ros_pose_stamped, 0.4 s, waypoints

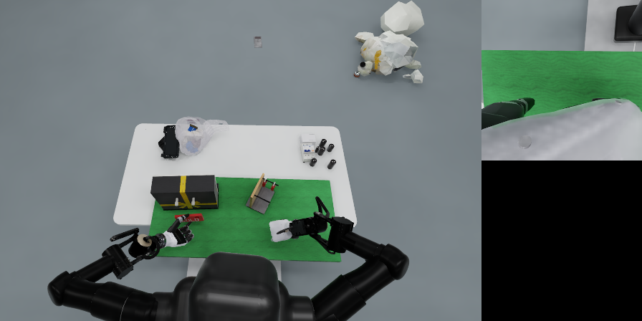R 275 -209 153, -25 -31 -92, -5 95 -31, 67, tips -57 100 189, -60 185 202, -63 120 151, -83 124 141, -103 129 132. L 341 209 156, 90 -43 -7, -11 -8 -99, 59, tips 35 101 188, 37 193 197, 43 126 147, 64 131 139, 85 135 132. Camera 34 -18 1286, 47 1 -88, 4 -100 1
right_pose: {position: {x: 0.2752, y: -0.2091, z: 0.1528}, orientation: {x: 0.004, y: -0.979, z: 0.159, w: 0.129}}
right_gripper: {position: 0.0674}
right_thumb: {thumb_x: -0.0570, thumb_y: 0.1002, thumb_z: 0.1890}
right_index: {index_x: -0.0599, index_y: 0.1850, index_z: 0.2023}
right_middle: {middle_x: -0.0631, middle_y: 0.1197, middle_z: 0.1506}
right_ring: {ring_x: -0.0832, ring_y: 0.1245, ring_z: 0.1408}
right_little: {little_x: -0.1034, little_y: 0.1293, little_z: 0.1318}
left_pose: {position: {x: 0.3409, y: 0.2087, z: 0.1561}, orientation: {x: -0.426, y: 0.594, z: -0.596, w: 0.332}}
left_gripper: {position: 0.0587}
left_thumb: {thumb_x: 0.0347, thumb_y: 0.1013, thumb_z: 0.1875}
left_index: {index_x: 0.0370, index_y: 0.1926, index_z: 0.1969}
left_middle: {middle_x: 0.0430, middle_y: 0.1264, middle_z: 0.1466}
left_ring: {ring_x: 0.0644, ring_y: 0.1313, ring_z: 0.1394}
left_little: {little_x: 0.0854, little_y: 0.1348, little_z: 0.1322}

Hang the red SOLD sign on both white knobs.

right_pose: {position: {x: 0.2750, y: -0.2092, z: 0.1527}, orientation: {x: 0.004, y: -0.979, z: 0.159, w: 0.128}}
right_gripper: {position: 0.0738}
right_thumb: {thumb_x: -0.0569, thumb_y: 0.1008, thumb_z: 0.1889}
right_index: {index_x: -0.0599, index_y: 0.1849, index_z: 0.2023}
left_pose: {position: {x: 0.3691, y: 0.2288, z: 0.1773}, orientation: {x: -0.377, y: 0.596, z: -0.602, w: 0.374}}
left_gripper: {position: 0.0131}
left_middle: {middle_x: 0.0429, middle_y: 0.1264, middle_z: 0.1464}
